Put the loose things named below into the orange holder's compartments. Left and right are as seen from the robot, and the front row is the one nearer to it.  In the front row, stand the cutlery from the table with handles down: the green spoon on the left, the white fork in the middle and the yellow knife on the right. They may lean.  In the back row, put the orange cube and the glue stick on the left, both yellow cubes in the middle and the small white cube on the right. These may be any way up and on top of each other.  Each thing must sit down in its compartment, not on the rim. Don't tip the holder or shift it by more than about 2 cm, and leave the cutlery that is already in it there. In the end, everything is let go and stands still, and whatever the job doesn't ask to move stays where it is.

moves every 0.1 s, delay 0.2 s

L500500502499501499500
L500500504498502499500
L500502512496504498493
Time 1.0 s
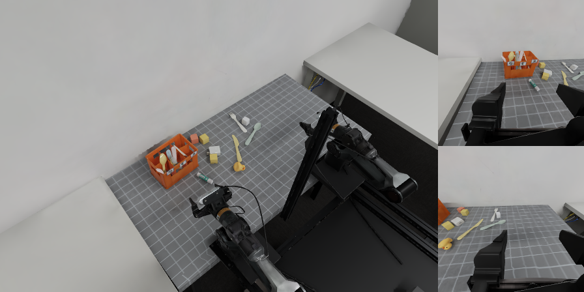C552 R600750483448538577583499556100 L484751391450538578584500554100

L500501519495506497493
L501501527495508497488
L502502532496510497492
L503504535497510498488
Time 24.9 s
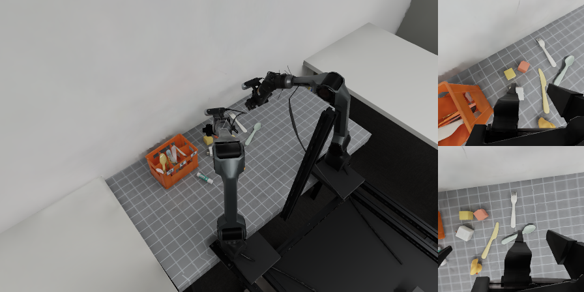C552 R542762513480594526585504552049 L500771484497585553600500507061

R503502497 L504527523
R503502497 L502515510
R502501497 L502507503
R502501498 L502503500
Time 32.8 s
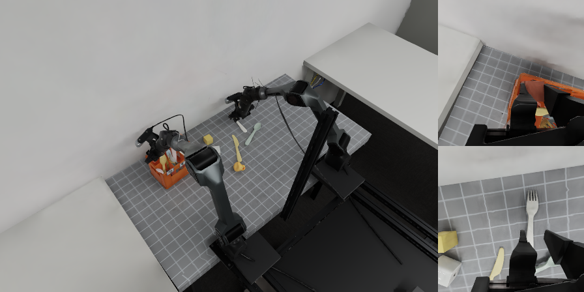C552 R525794520487597521586501551040 L428766445457586527555500584040

R499511505 L501495500
R499506504 L501490500
R500503503 L505481499498504501500
R502502503 L509471498495508503500
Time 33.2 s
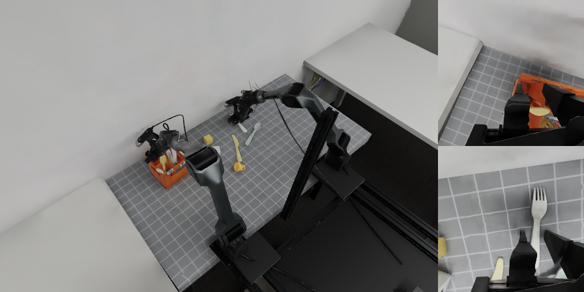C552 R524799520486597521586501552040 L428766445458586527555501583041

R503502502 L519469497491519506500
R503502502 L529471497487527509500
R503503502500501499461 L538480496483535510500
R503503502500501499461 L543489493479538511500
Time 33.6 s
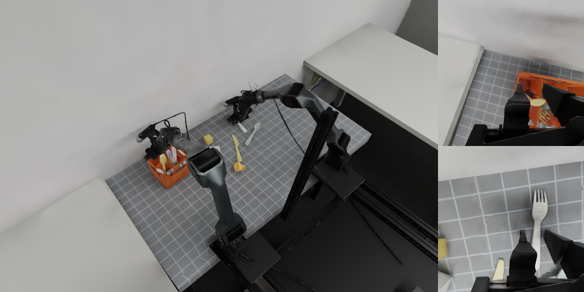C552 R523799521486597521586501552040 L432758443458586528568510573041

R503502501500500500476 L543495491478540511500
R504502500500500499489 L542498490478540511500
R503497500500500499489 L541501489478540512500
R503492500499500499489 L540504488478540512500
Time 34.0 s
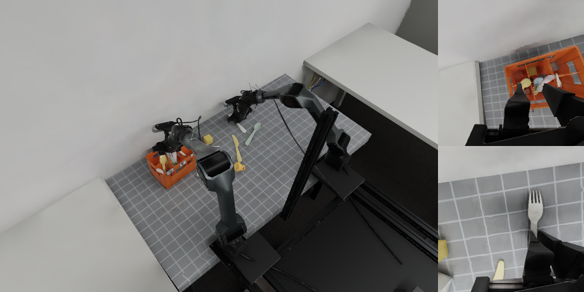C552 R523799521486596522586501551013 L446756441461588527590530533041

R507480492499501499490 L540508487478540512500
R510468483499502500490 L539510487478540511500
R517464465498503501490 L538513487478540511500
R522466449498504501490 L537515487478540512500
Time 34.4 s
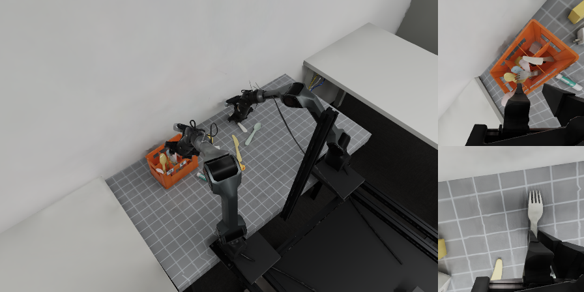C552 R526796520487597521586500550013 L459759437462590523589542482041

R528478435499503501490 L536517487479541512500
R531487429501502501490 L535519488479541512500
R534495429 L533520489480541512500
R536499431503501502490 L533521491481541512500
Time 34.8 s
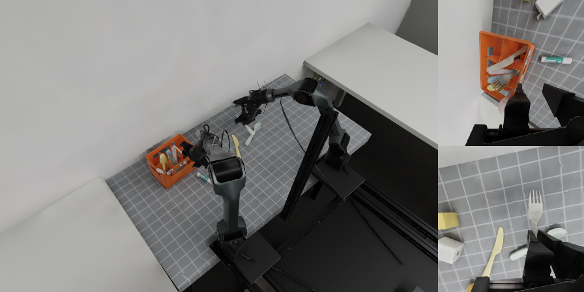C552 R536788502489597521589500546013 L471765433462591519565541436041

R537505435502501502490 L532521492482541512500
R538509438 L532522492482542512500
R531515451500503502490 L531522492482542512500
R525520463499504502490 L530523492482542513500
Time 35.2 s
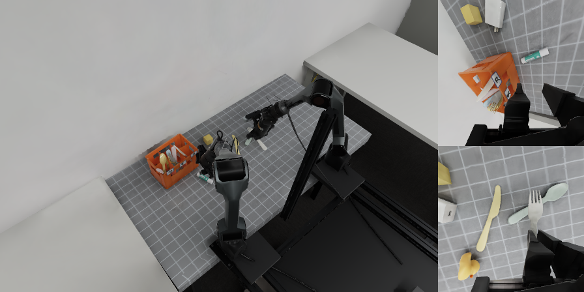C552 R549789481490597523589499545013 L481772430460590519524530408041

R513521480499503502490 L529521493484543513500
R506520491 L528520493485543513500
R502515496 L522521496487538512500
R501510498 L516522499489533511500
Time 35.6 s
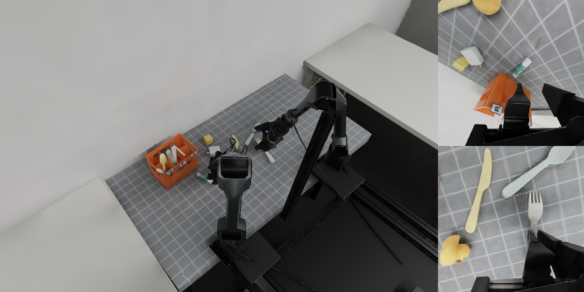C552 R555796472489597523591500541013 L491779427459588523476513404041

R501505498 L508520501492522508500
R502502497 L502517501495513505500
R502501497 L500511501497506503500
R502501497 L500506500499503502500
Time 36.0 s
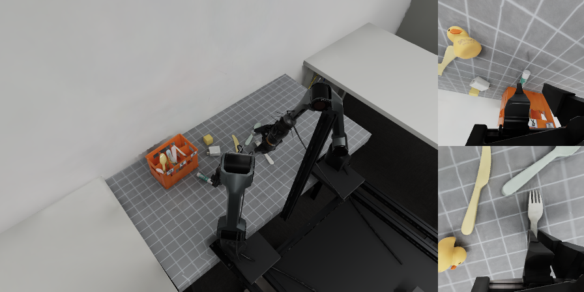C552 R555798472488597523591502542013 L495785428459587527448502415041

R503501498 L499503499
R503500498 L499501498
R502500499 L499501498
L499502497
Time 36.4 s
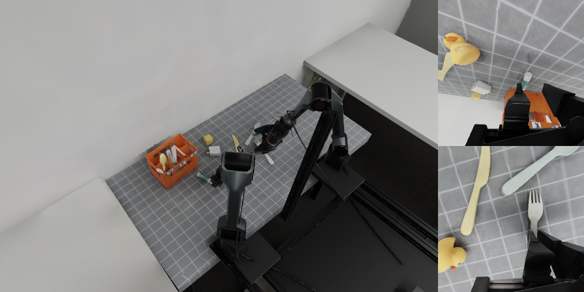C552 R555798472488597523591501542013 L495786428459587528446501416041

L499501498
hold
hold
hold
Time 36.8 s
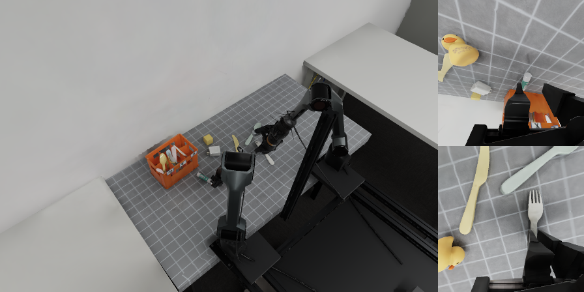C552 R555798472488597523591501542013 L495787428459587527446501416041

R500500500500501500527 L497502500
R500499500500501500527 L495504500
R500499500500501500520 L491511503
L487516505
R500495500 L486522507
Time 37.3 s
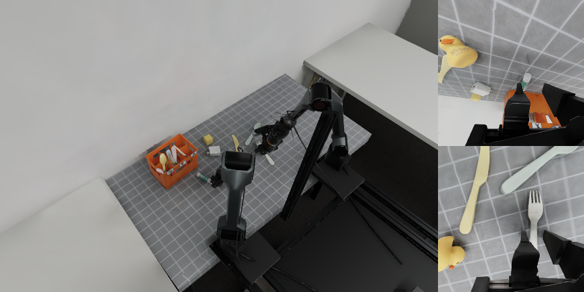C552 R555798472488597523591501542038 L494788428458586527445499417041

R501490499 L487524508
R499479500 L490521508
R498470502500500499500 L493517508
R493467512497502495507 L495510508
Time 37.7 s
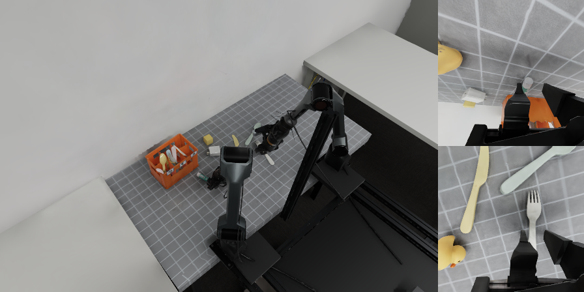C552 R556796471489597523591501541038 L490796429457587526445498417041

R487467521494504492507 L497506507
R486472527484503489508 L499501507
R488477528476502486505 L500501505
R491488523472498489500 L500501504500500498460
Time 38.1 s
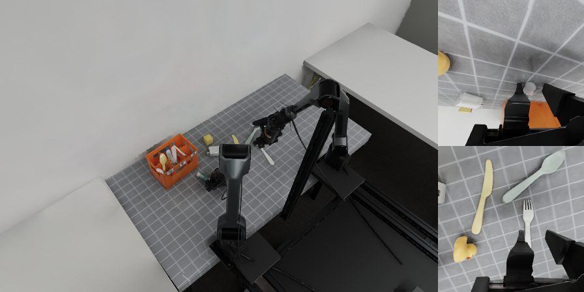C552 R552785477497598518592496538047 L488798430457586527445498417041

R493496516472496493500 L500501504500500498460
R496503510480496498500 L500501503500500498473
R497507506488497500500 L500501503501499498482
R498506503494499501500 L500496503501499499482
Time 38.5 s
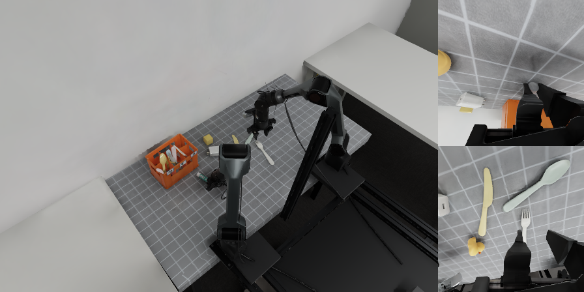C552 R550783483507599489591498541049 L488798430458586527444499417019

R497503503 L500491502500499499482
R497500503 L497477501503496499490
R497499504 L494463501506491499490
R497499504 L486451499512481498490
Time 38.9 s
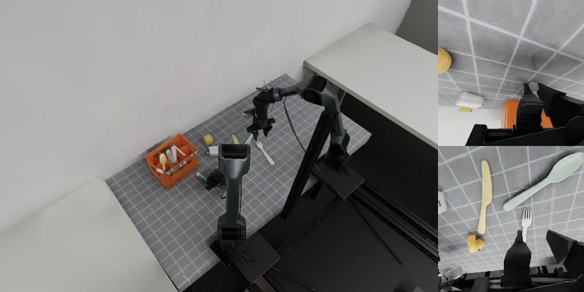C552 R550785483507598484591500542049 L488797430458587526446499416019

R497499504 L479445495515473498490
R498500504 L473445492518465496490
R499500502 L471446490519461494490
L470449490520459491490
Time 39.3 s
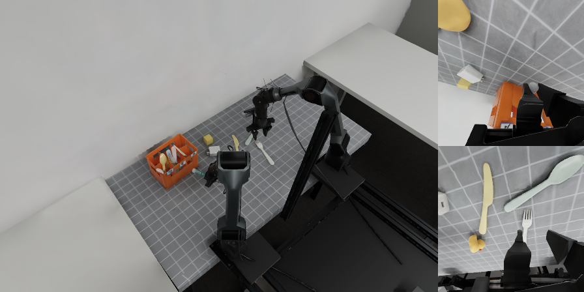C552 R549785484506598484591501542049 L483782430455585528468513406019

L471452491520459489490
L472455495521460487490
L472457499522460486490
L470458505523461485490
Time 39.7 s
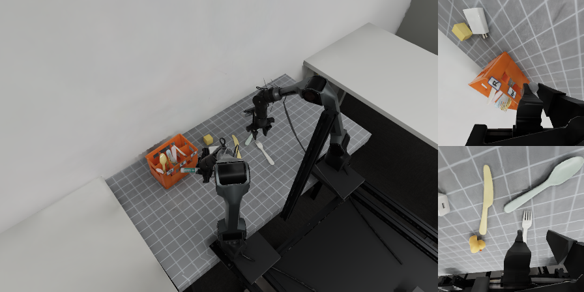C552 R549785484506598484591501542049 L474767427453585525514535407019

L469459510523462485490
L466461515524463484490
L465463518525463484490
L462468521525463484490
